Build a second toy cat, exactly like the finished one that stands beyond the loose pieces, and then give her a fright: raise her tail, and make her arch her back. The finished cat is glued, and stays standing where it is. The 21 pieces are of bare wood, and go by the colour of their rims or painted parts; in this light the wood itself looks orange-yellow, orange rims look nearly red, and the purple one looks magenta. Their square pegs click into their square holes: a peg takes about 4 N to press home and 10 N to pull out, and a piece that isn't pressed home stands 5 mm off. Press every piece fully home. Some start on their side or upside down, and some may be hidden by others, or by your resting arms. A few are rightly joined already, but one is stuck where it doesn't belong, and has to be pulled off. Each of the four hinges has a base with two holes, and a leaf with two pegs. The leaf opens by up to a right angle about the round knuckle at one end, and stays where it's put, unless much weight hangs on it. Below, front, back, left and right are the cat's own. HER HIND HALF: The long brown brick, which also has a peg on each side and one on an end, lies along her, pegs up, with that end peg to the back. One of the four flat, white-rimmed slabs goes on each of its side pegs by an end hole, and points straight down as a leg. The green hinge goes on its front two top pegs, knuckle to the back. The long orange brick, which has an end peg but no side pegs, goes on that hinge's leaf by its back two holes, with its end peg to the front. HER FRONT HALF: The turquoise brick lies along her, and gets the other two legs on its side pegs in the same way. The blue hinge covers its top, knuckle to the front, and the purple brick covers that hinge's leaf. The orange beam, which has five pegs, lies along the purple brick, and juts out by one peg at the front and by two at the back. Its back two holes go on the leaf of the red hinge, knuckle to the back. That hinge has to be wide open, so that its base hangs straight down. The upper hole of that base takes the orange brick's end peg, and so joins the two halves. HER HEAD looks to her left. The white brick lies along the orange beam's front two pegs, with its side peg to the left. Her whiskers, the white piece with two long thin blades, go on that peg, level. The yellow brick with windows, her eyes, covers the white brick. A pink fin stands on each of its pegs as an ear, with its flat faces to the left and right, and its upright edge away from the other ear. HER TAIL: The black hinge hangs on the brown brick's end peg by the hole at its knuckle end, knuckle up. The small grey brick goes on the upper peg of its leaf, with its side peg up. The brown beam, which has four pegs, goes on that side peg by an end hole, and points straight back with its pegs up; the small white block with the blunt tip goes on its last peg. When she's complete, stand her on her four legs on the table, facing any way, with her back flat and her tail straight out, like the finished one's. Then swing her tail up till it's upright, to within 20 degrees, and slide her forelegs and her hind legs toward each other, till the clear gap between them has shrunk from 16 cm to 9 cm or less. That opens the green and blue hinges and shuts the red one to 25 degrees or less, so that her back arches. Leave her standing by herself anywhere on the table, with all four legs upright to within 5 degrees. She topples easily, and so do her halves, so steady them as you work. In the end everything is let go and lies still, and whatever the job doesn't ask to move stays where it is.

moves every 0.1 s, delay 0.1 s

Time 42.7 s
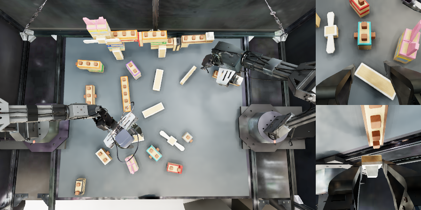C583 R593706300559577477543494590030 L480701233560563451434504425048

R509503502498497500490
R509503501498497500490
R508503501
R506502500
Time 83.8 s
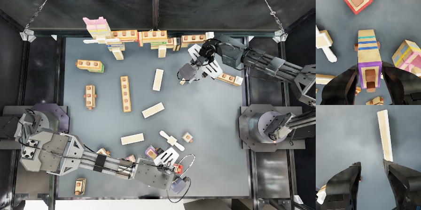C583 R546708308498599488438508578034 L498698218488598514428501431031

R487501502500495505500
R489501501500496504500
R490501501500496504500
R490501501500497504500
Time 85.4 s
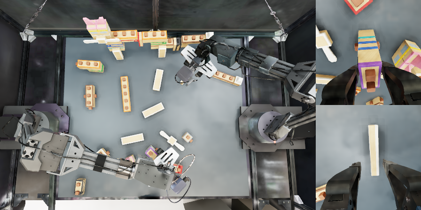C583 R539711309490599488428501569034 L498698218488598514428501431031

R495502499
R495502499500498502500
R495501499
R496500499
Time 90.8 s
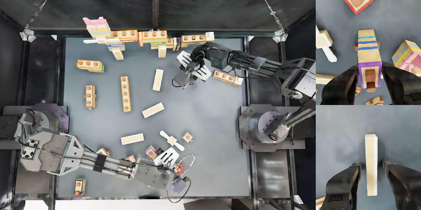C583 R536720308488598487425500566027 L498698218488598514428501431031

R500500500500500500480
R500499501500500500486
R500499501500500500486
R500499501500500501486
R499494499499499500490 L502495502501498499490
R500488497499498500490 L502490503502497499490
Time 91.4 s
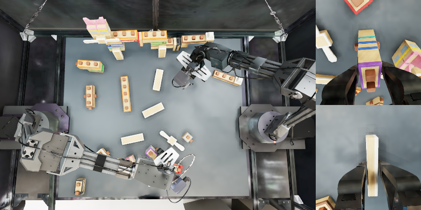C583 R536720307488598486425500566015 L498698218488598515428501430031

R499485497498498500490 L503488503502496498490
R496480497499497501490 L503487504502495498490
R494478497498496501490 L504486505502494497490
R494479496499495501490 L504486506502494497490
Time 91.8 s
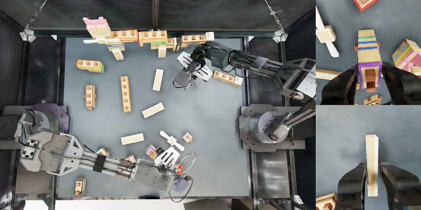C583 R537718305490598482423504564015 L499695219488598516432504427031

R493479495498494501490 L505486507503493496490
R492478494497493501490 L506486509504492495490
R492479495497493501490 L507488509504492495490
R489481495496493501490 L508488511504490494490
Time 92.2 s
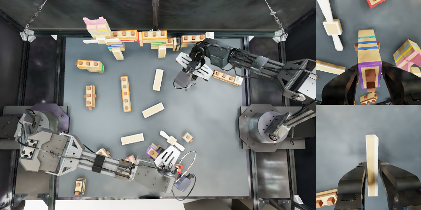C583 R536713302493597477419508558015 L501692220490598519438509422031

R488482494495491501490 L508488512504488493490
R488485494495491501490 L508489513504489493490
R486489494495491501490 L509489513505489493490
R484492495494491500490 L509489513505488492490
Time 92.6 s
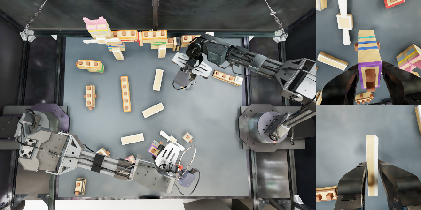C583 R533708300495595471413510549015 L503690223494597524449517416031

R483493496494491500490 L509490512505488492490
R482494496494490501490 L509490513505488492490
R481495497494490501490 L510489515505487491490
R482496498495491501490 L510489515505488491490
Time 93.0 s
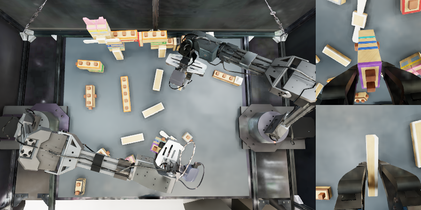C583 R528707298499593463408514538015 L506688226498596529463526411031

R482497498495491501490 L511488515505487490490
R483499498495491501490 L511487515505486489490
R486498498496493502490 L510488514504488491490
R489499498496494502490 L510487514504488491490
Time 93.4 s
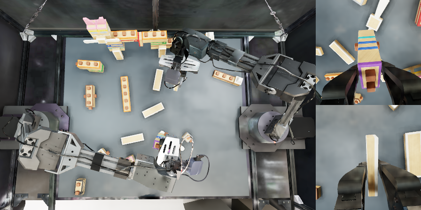C583 R523707296502590457405515527015 L509686229502594534481534408031

R491498499497494502490 L510486516504486489490
R493498499497495501490 L509489515504488490490
R495498498498495501490 L509488515504488490490
R497498498498495501490 L509488516505487490490
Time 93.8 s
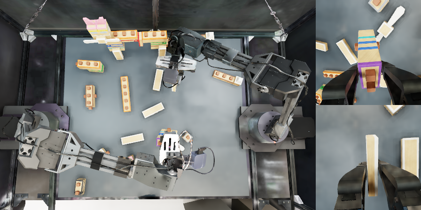C583 R521708296504589454403516521015 L512684233506592539498539408031

R497497498498496501490 L509487515504488490490
R498497500 L510487515504488489490
R497497500 L510487517505487489490
R497496500 L509487515504489490490
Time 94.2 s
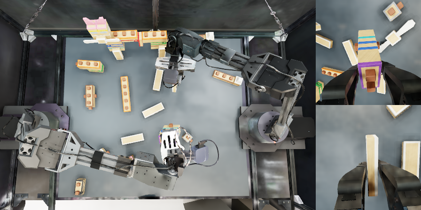C583 R521708295506587452403516517015 L515682237510589544516542411031

R497496500 L509488516504488489490
R498497500 L509489517504486488490
R499498500 L508489516504489490490
L509490516505488489490
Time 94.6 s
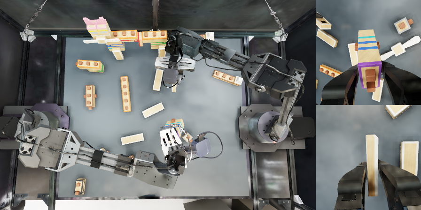C583 R520708295506587452403516516015 L518679240513586549534543416031

L509492518505486488490
L508494515505489490490
L508498517505489491490
L508500518506487490490
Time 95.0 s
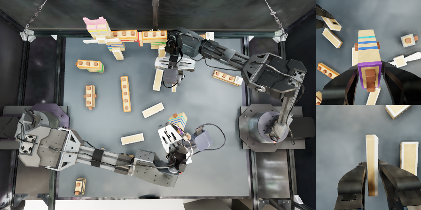C583 R520707295506587452403515516015 L521677245516582554550541424031

L508503516505489492490
L507508517505489493490
L507510518506488492490
L507510518506489492490
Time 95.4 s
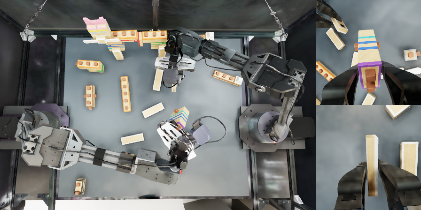C583 R520707295506587452403515516015 L523676248517579559563537432031

L507511518506489492490
L506514518507489492490
L505515518507489493490
L504516519507489493490
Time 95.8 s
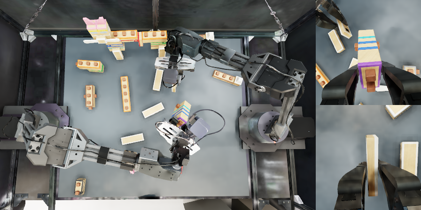C583 R520707295506587452403515516015 L526678253518573566578530445031

L504517519507489493490
L504516519507490493490
L504517519508491493490
L504517519508490492490
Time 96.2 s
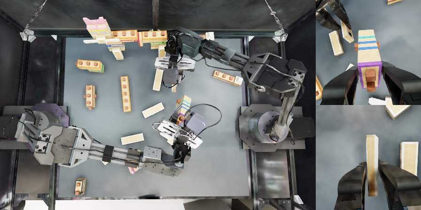C583 R520707295506587452403515516015 L528680258517568571588523458031

L503517518507491493490
L502516518507492494490
L502515517507493494490
L502514515507493494490
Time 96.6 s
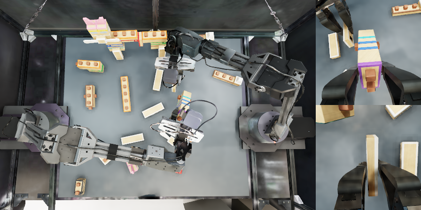C583 R520707295506587452403515516015 L530683263517562577594513469031

L501513513506495496490
L501512512505496497490
L501512513505496496490
L500512513505495496490
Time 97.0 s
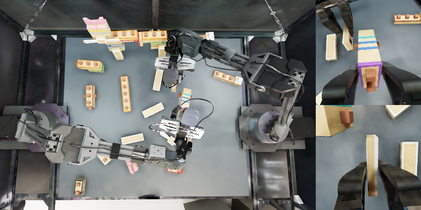C583 R520707295506587452403515516015 L531685265517558580597507475031

L500513512505496497490
L500512510505497498490
L500511510505497498490
L499511509505497499490
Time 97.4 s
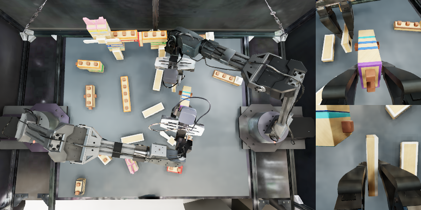C583 R520707295506587452403515516015 L532686268517555582598499480031

L499510510505498499490
L499510510504498499490
L499510509504498499490
L499509509504498500490
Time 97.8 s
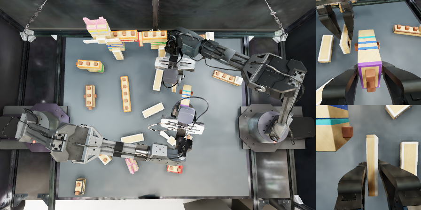C583 R520707295506587452403515516015 L533687269518552583598494483031

L499510508505498500490
L499510508504498500490
L499509508504498499490
L499508509504498499490
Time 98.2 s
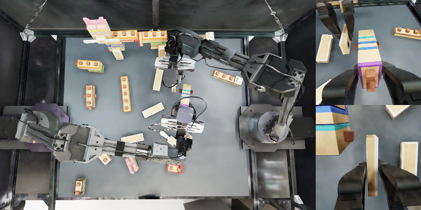C583 R520707295506587452403515516015 L533688270517551585599491485031

L499508508504499499490
L499508509504499499490
L499509508504498500490
L499509508504498500490
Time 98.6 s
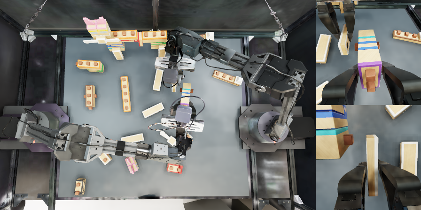C583 R520707295506587452402515516015 L534689271518549585598487487031

L498508507504499501490
L499504506503500501490
L499505505503500502490
L498505505503500502490
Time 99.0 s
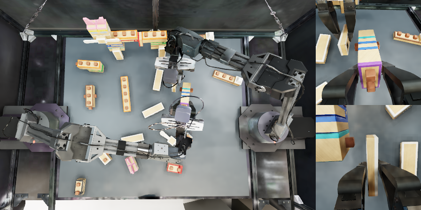C583 R520707295506587452402515516015 L534690272518548586598486488031

L498505505503500502490
L498505505
L498504503
L499502502
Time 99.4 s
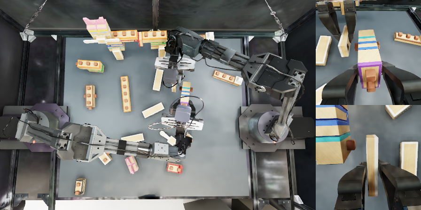C583 R520707295506587452402515516015 L534690273517546587598487487031

hold
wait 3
R500500499501500501490
R500498499503500502490
R503499498
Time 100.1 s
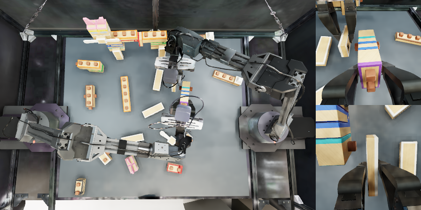C583 R520707295505588453402514517015 L533691273517546587598488487031

R504500497
R505501497
R505502497
R506501498
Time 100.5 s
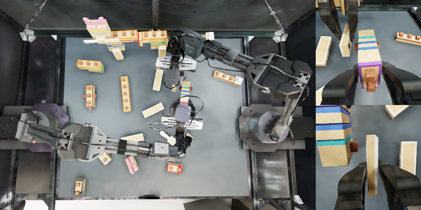C583 R521706295504589454402513517015 L533691273517546587598488487031

R506501498
R505501499
R503501500
R503502500
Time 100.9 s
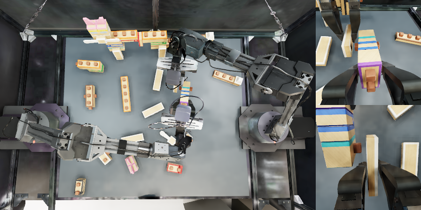C583 R522706294504589454402513517015 L533691273517546587598488487031

R503502500
R503502500
R502501501
R501501501
hold
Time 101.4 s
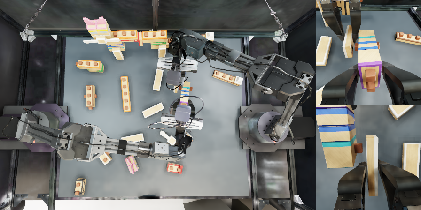C583 R522706294504589454402513516015 L533691273517546587598488487031

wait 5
R502501500
R503501499
R502500499
R502499500
R503499501
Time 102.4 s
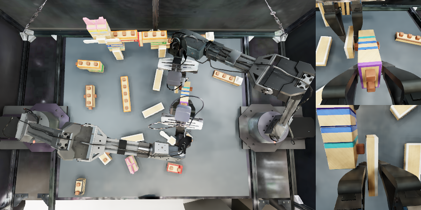C583 R523707294505589454402514516015 L533691273517546587598488487031

R503499501
R503500501
R504500501
R503499501
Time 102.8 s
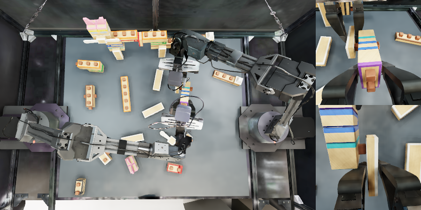C583 R524707294504589454402513516015 L534691273517546587598488487031

R503500501
R502500502
R503500501
R503500501
R503500501
R502500502
R502500502
R502500502
R502500501
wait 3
